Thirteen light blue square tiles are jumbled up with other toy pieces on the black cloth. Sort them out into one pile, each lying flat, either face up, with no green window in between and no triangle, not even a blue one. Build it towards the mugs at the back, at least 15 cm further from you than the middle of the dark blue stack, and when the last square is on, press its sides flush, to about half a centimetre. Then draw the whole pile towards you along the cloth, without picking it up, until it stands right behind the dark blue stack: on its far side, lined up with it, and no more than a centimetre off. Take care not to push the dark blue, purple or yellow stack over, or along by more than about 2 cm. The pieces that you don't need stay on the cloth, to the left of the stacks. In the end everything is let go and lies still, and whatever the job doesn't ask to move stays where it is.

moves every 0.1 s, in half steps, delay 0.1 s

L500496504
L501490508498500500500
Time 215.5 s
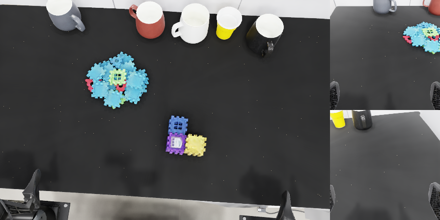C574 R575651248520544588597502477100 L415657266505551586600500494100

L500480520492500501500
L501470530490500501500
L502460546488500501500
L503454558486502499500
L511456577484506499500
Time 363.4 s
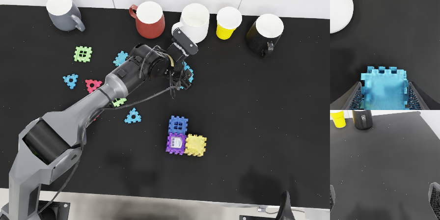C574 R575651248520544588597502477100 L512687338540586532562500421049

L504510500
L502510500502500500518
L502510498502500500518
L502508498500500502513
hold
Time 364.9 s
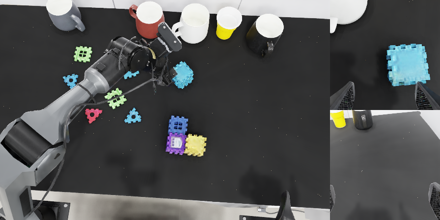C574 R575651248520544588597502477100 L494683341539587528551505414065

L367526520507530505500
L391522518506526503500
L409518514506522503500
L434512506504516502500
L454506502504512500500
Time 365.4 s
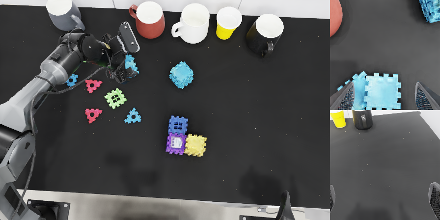C574 R575651248520544588597502477100 L471689345540588525535510407065

L476502498502508498500
L488498497
L495496494
L497496494
L497496494
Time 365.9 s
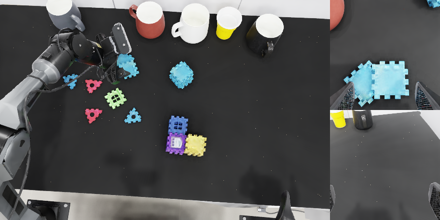C574 R575651248520544588597502477100 L469689345541588524533511406065

L498496496
L498496496
hold
hold
hold
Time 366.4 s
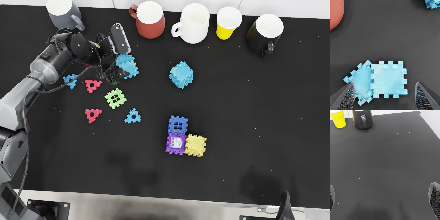C574 R575651248520544588597502477100 L469689345542587524533510406065

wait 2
L512516503
L524534504498500502500
L525548506
L525556508
L517548509
L509542507
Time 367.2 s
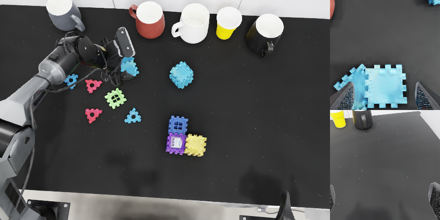C574 R575651248520544588597502477100 L471696345541588523533509406065

L506530503
L506520503
L506512503
L506508503
L506508503
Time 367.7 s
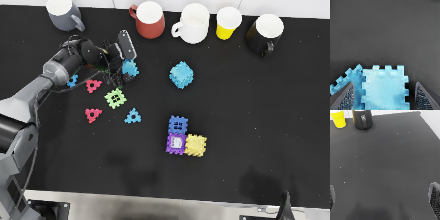C574 R575651248520544588597502477100 L471698345541588523533509406065

L506508503
L506506501
L504502502
hold
hold
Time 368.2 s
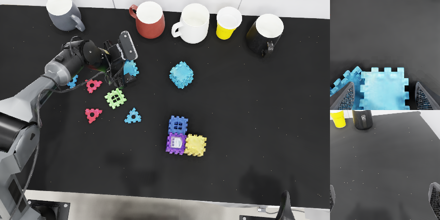C574 R575651248520544588597502477100 L472699345541588523533509406065

hold
L500500500500498500476
L500500500500498500476
L500500500500500502486
L500500500498500502493
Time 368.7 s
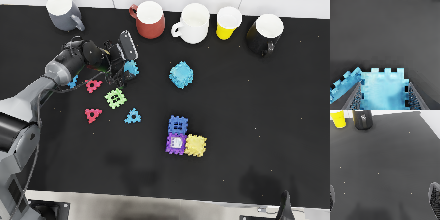C574 R575651248520544588597502477100 L472699345541588524533510406049

L498500500498500500493
L498500500500500500493
L498480498
L498460498
L527438488498490496490
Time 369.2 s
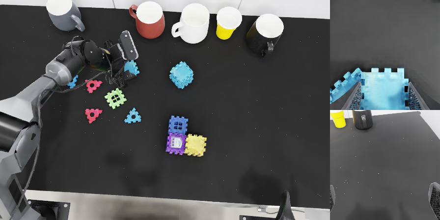C574 R575651248520544588597502477100 L472698346541588523533509406049

L558420479497478492490
L591424466495468490490
L607434461495462486490
L597448463495464488490
L584456473497468488490
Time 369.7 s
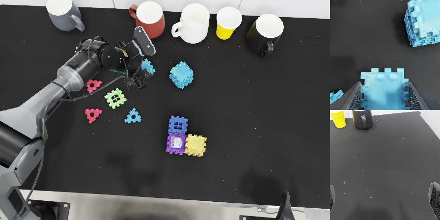C574 R575651248520544588597502477100 L489687338540588527551503414049

L559464487499474490490
L542470494501480492490
L520480502504488496490
L508486505504494498490
L503490508
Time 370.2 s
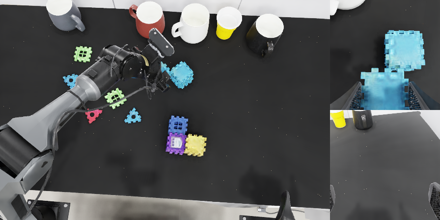C574 R575651248520544588597502477100 L497683336539587530561500421049

L503490506
L503490506
L503490506
L503492506
L502494504
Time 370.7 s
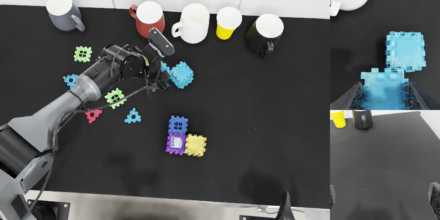C574 R575651248520544588597502477100 L497682336540586531561501421049

L502494502
hold
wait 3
L524502502
L549504506
L571512506
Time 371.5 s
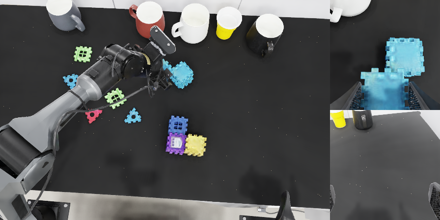C574 R575651248520544588597502477100 L502680338541585534562501421049

L577524505
L556532501494500505490
L532534499494500505490
L510534497494500505490
L500534498
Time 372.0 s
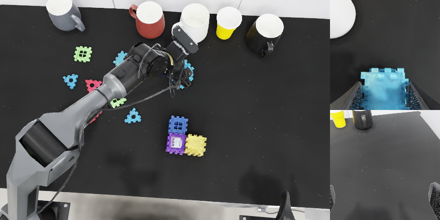C574 R575651248520544588597502477100 L513684338541585533561501421049

L498526498
L498522498
L498520498498500502518
L498518498498500502518
L498518496498500502513
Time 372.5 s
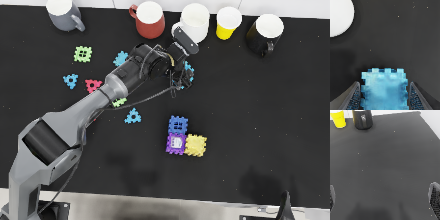C574 R575651248520544588597502477100 L513685339541585533561501421064

L496518496
L496516496
L498510498
L500506500
L494482503
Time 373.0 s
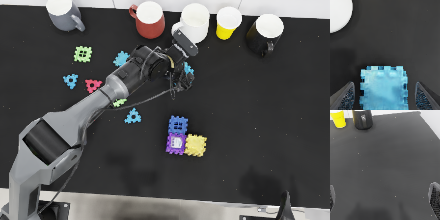C574 R575651248520544588597502477100 L512687338540586532561501421065

L488462503500498500500
L443458517498484500500
L398458531500472498500
L357480545500462496500
L342504550500458496500
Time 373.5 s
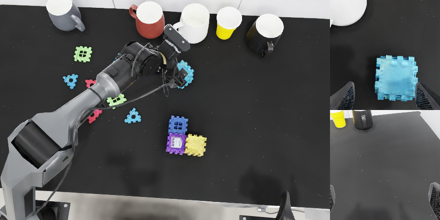C574 R575651248520544588597502477100 L497683342536586536572499430065

L346520550500458496500
L356526547500460496500
L379520539502466498500
L398516533502472498500
L426506525502480498500
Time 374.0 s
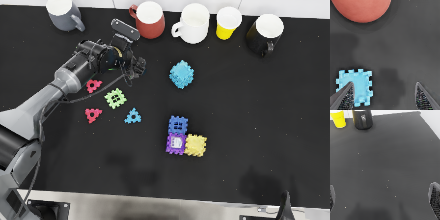C574 R575651248520544588597502477100 L472690349527587542586498449065

L447500519504486498500
L469494513504492498500
L485490507504496498500
L492488505
L494488503
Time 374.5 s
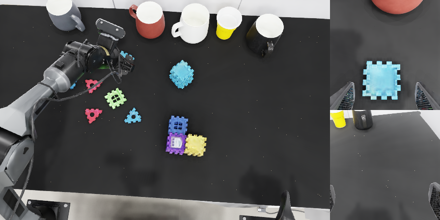C574 R575651248520544588597502477100 L466691351525587544588499453065

L496488502
L496488502
L496492502
L496494502
L498498500
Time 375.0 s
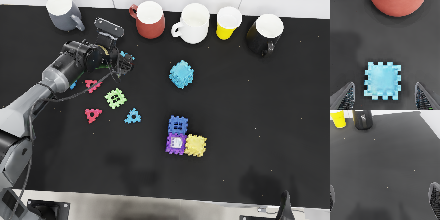C574 R575651248520544588597502477100 L466690351525586545589499454065

hold
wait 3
L505518510502500500500
L510534519504500498500
L510548521504500498500
L508558517502500500500
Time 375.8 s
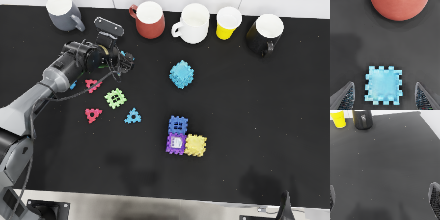C574 R575651248520544588597502477100 L467692354526584547589498454065

L505554510
L502546504
L502532500
L502520500
L502514500
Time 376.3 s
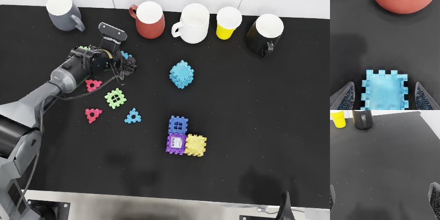C574 R575651248520544588597502477100 L467699355526584548589499454065

L500512500
L500512498
L502510498
L502510498
L500506500
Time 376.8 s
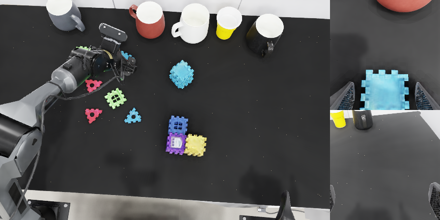C574 R575651248520544588597502477100 L467700355526584547589499454065

hold
hold
hold
L500502500500500500476
L500502500500500500476
L500502498500500500486
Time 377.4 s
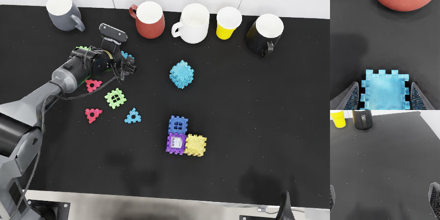C574 R575651248520544588597502477100 L467700355526584547589499454049

L500502498500500500493
L500502498500500500493
L500502498500500500493
L500476498
L500452498
L538430477500516502490
L577410459502530502490
L615410438502546502490
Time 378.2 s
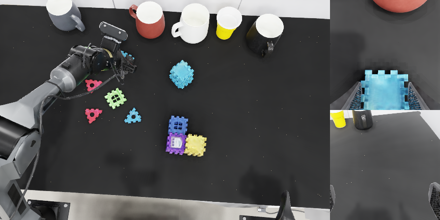C574 R575651248520544588597502477100 L471694352527585545586499449049

L636418424502554504490
L624434427500550502490
L609442434502544502490
L578454453502532502490
L555466467500522502490
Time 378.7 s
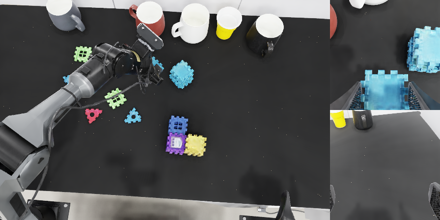C574 R575651248520544588597502477100 L494683339539586534566501425049

L530480481500512500490
L515486489500506500490
L508488495
L508488495
L508488497
L508488497
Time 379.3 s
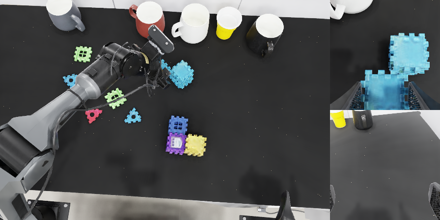C574 R575651248520544588597502477100 L498681337540586532562501422049

L506490497
L502494498
hold
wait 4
L524500504
L549502506
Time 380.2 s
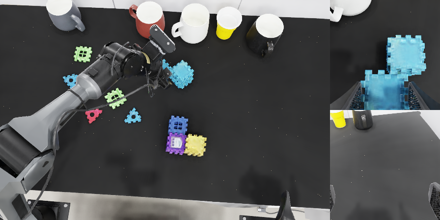C574 R575651248520544588597502477100 L499680337540586532561501421049

L571508508
L579518507
L555526507
L533530505
L510530505
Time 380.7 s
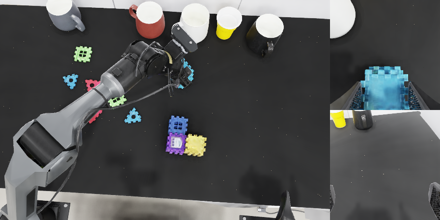C574 R575651248520544588597502477100 L513682338541585532560501420049

L501530506
L499520506
L499516506
L496514504500498502528
L496514504500498502528
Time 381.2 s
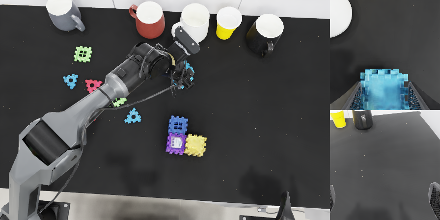C574 R575651248520544588597502477100 L513684338541586532561500420056

L496514504500498502520
L496514504
L496514504
L498510502
L498504502
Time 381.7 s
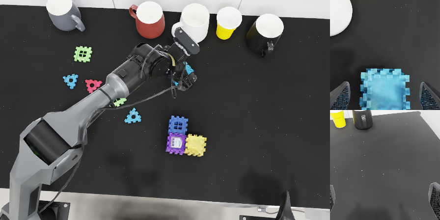C574 R575651248520544588597502477100 L513685338540586532561501421076

hold
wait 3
L502518502
L506538503498500502500
L508556505
L510566505496500504500
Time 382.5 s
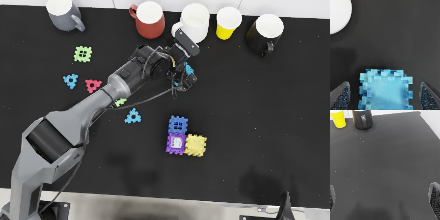C574 R575651248520544588597502477100 L514692339539587531561501421076

L510558505
L510548505496500502500
L508526501
L508508501
L506494503502502498465
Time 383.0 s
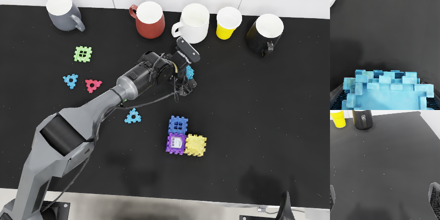C574 R575651248520544588597502477100 L514700339537588529562500421070

L506494501502502500465
L506494501502502500478
L506494501502500500492
L504494500502500500492
L504496498500500500492
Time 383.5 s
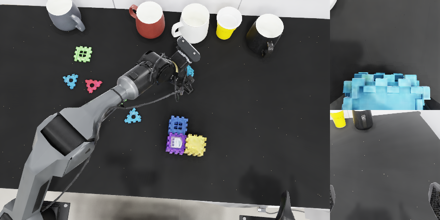C574 R575651248520544588597502477100 L515700340537588530561501421049

L502496500
L502496500
hold
hold
hold
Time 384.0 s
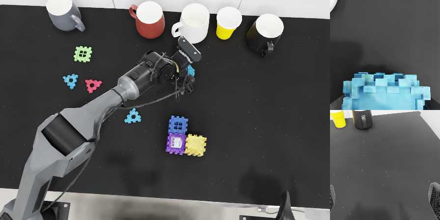C574 R575651248520544588597502477100 L515699340537588530561501421049

hold
R500498502 L500500500500500498533
R500494504496500500500 L500500500500500498533
R501488510492500501500 L493480495502500500522
R502482518488500501500 L487460491
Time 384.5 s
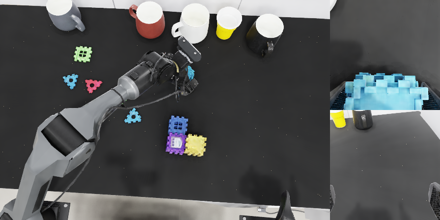C574 R575651249520545587597502477100 L515699339537588530561501421080

R502478528482500504500 L476426482
R503476534480500504500 L468404475
R504474546478500504500 L449402466498498500500
R503472556476498504500 L432408462498494500500
R496474571475496508500 L399438453498484500500
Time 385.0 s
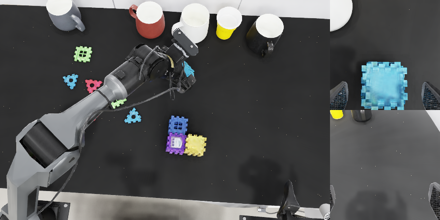C574 R576647255519558580597500477100 L509680335539587531561501421080

R489478581473496512500 L371460447500474500500
R476486596471494515500 L353476445502466498500
R463494606471494517500 L349478449506464495500
R446506613471496515500 L349478449506464495500
R436516614471498513500 L351478449506466495500
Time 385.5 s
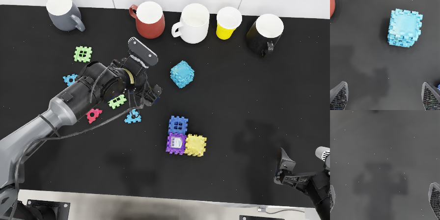C574 R570645274508575566598506481100 L481672322533586539576501435080

R413530612471496511500 L355480448506466495500
R399540609473496508500 L361482450506468495500
R380552597474496504500 L382486458504472498500
R367560586476496502500 L400488463504476498500
R359570567480498500500 L427494472502484498500
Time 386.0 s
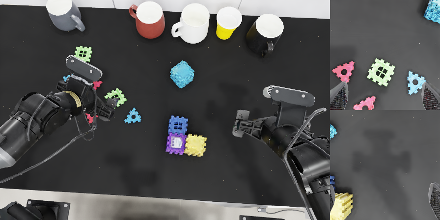C574 R545656296501589546599506485100 L454666312526583550588500453080

R358572551482498498500 L444502477500488500500
R364574532486498495500 L467506487498494502500
R369572520487498493500 L483508491
R388566506492498495500 L492510495
R404558500495500494500 L492510495
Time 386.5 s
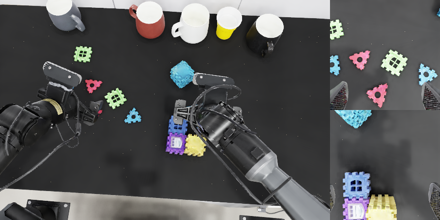C574 R519670301503593537599502487100 L449665311524582551590500457080

R432542498 L492510495
R452530498500500496500 L492510495
R476516502 L496508496
R490506505 L498504498
R499502506
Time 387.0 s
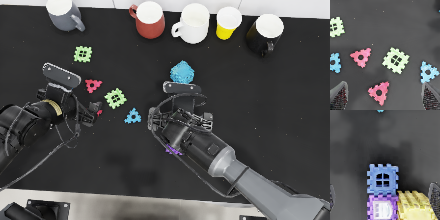C574 R509676299504593535599500488100 L448666310523583551590501457080

R501502506
R500502504
R500502504
R500502504
hold
hold
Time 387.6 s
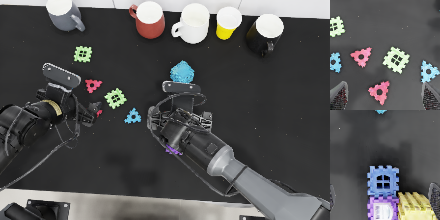C574 R509676300505593536599500488100 L448666310523583551590501457080

hold
hold
R504500522500488500482
R506502544500476500482
R512504585500452500490
R514506615498434500500
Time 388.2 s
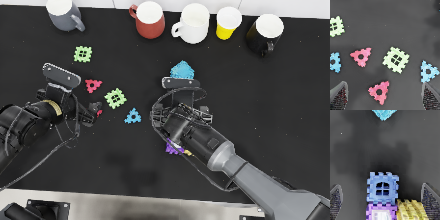C574 R510676306501593536600499498083 L448666310523583551590501457080

R518506635498420500500
R516506639498414500500
R515506621500422502500
R511506601500432502500
R508504568498450502500
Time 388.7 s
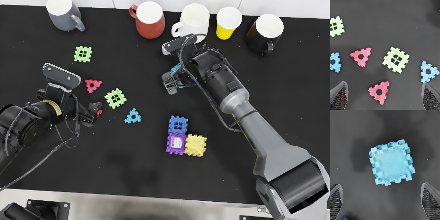C574 R514678334483593531588500548083 L448666310523583551590501457080

R504502546496464502500
R502500520496480502500
R500498504498490502500
hold
R500496498
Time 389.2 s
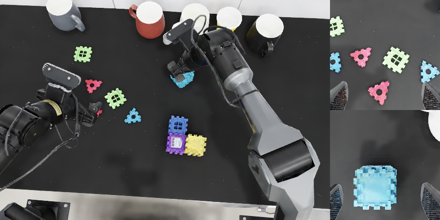C574 R514679340478594528579500561083 L448666310523583551590501457080

R500496498
R500496498
R500496498
hold
hold
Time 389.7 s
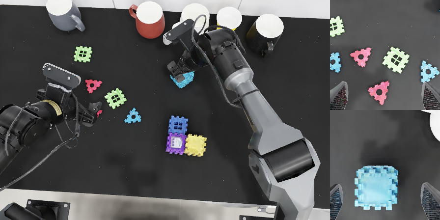C574 R514679340477594527579502561083 L448666310523583551590501457080

hold
hold
R490518501502502500500
R480536502504504500500
R480566502
R484590503
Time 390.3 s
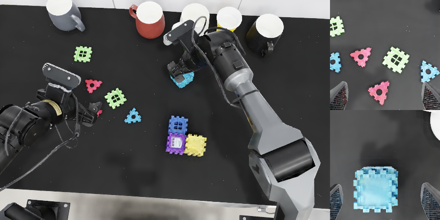C574 R513684340477593529580502560083 L448666310523583551590501457080

R488598503
R494598503
R494576501
R494556501
R494534499
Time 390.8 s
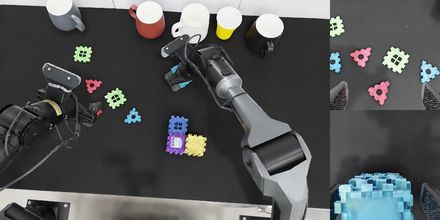C574 R513698341478593529581501559083 L448666310523583551590501457080

R494522499
R494516497
R493514495
R493514495
R493514495
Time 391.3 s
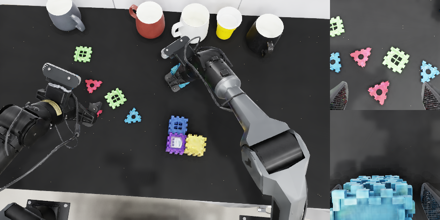C574 R513699341478593529581501559083 L448666310523583551590501457080

R496512496
R498508496
R498504498
hold
hold
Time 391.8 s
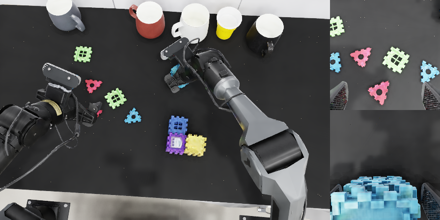C574 R512700341478593529580501559083 L448666310523583551590501457080

hold
R500502498500500500460
R500502498500500500460
R502502500500500500473
R504502500500500500492
R504502500500500500492
